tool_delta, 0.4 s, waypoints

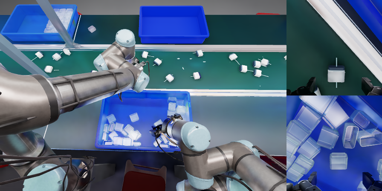R 76 699 170, -23 91 35, -84 0 -55, 88. L -94 726 458, -7 100 6, -69 0 -72, 87. Camera 765, -1 91 41, 100 1 0

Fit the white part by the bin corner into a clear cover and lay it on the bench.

R500500500500500500500 L503497502500500502500
